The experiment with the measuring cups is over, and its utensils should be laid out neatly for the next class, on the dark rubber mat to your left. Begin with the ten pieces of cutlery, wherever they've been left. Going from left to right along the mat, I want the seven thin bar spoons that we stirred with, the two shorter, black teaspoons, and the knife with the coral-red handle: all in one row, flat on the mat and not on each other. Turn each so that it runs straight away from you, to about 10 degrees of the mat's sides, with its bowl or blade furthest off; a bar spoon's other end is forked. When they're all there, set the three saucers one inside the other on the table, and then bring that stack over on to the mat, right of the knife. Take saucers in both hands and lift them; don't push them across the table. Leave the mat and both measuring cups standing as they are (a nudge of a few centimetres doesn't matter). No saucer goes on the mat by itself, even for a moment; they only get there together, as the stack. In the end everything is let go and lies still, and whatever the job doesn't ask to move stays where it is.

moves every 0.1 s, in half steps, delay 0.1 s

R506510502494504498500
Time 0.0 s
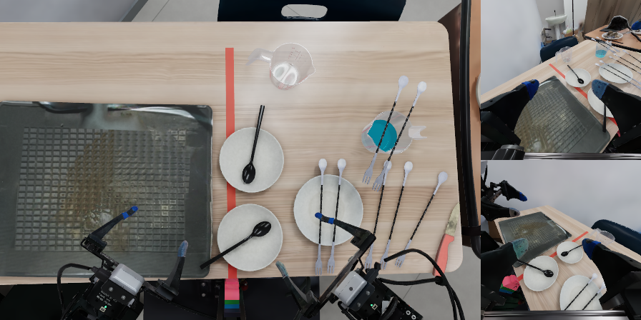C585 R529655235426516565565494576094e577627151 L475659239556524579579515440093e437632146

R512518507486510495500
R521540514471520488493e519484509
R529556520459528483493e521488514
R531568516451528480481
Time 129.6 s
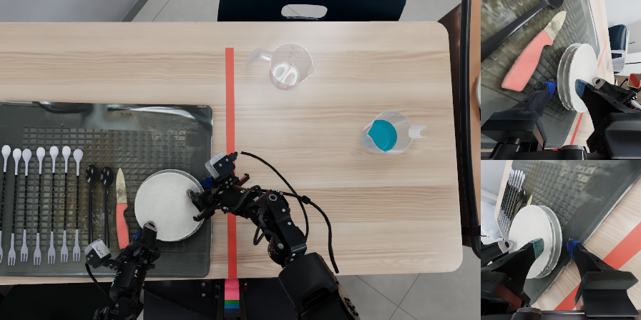C585 R482712255426563523564556553039e540647203 L459710234514560579555429544035e448643152

R496490502 L492498493
R502488504 L489494489
R508486507 L485490489e513494485
R519476515 L477482482e512488477
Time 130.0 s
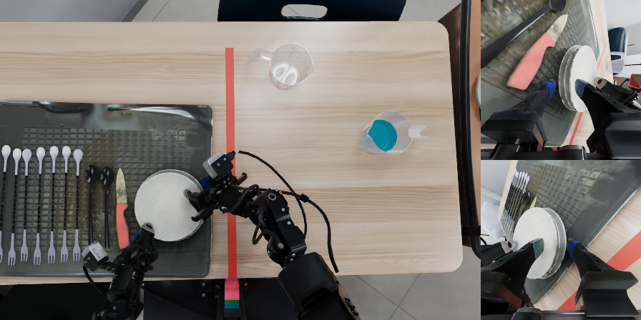C585 R482709256425562522563557554039e543647203 L456708232514560579555429544035e448641149

R528468522 L470474476
R528446524e546494501 L468454472
R526430522e550494500 L470434476
R519418517 L473420482e507460458
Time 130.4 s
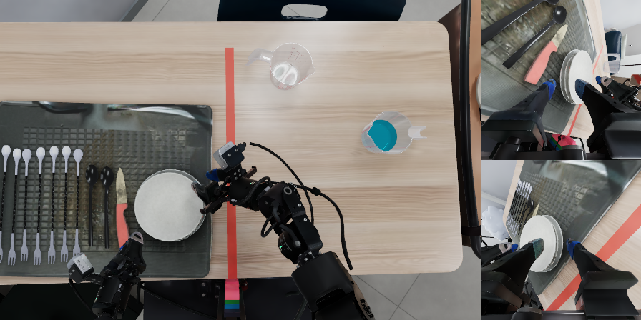C585 R487700260425563522563557552039e548646203 L452700227514560579554429545035e448636144

R511410515 L481416487e519464459
R509430511 L485436491
R508454507 L490456495
R504478502 L496482496
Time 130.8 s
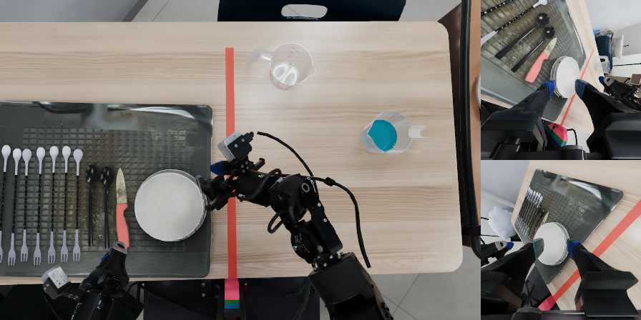C585 R489687262425563522563557553039e553646203 L449687226514560579554429544035e449631138

R502490504 L496494498e514502497
Le514504499
hold
hold
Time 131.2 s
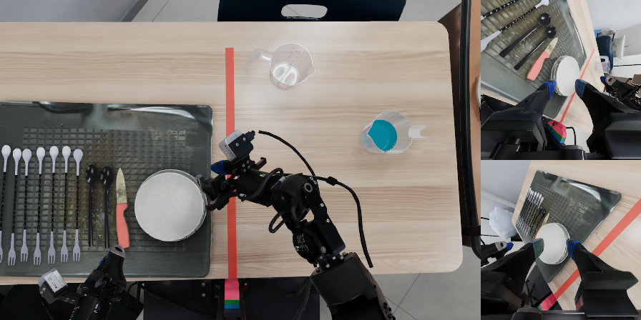C585 R489686262425562522563557553039e554645203 L449687225514560579554429545035e451630137

hold
hold
hold
hold
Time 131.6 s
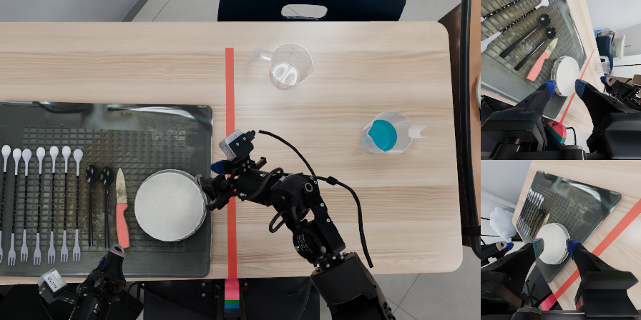C585 R489686262425562522562557553039e554645203 L448686225513560579554429545035e451630137

hold
hold
hold
hold
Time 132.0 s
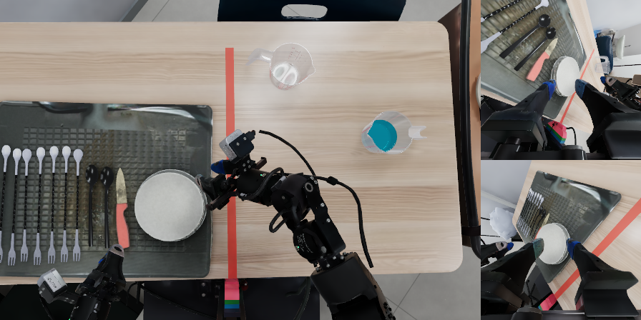C585 R489686262425562522563557553039e554645203 L448686225513560579554429545035e451630137

hold
hold
hold
hold
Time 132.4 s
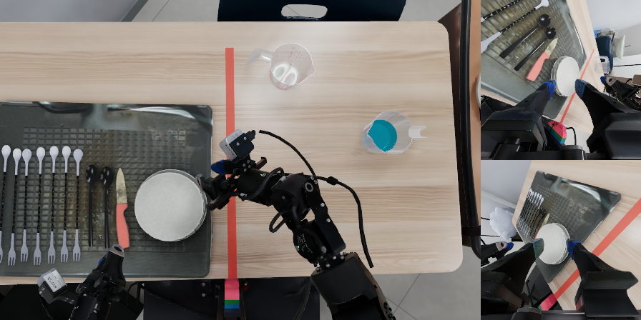C585 R489686262425562522563557553039e554645203 L448686225513560579554429545035e451630137

done
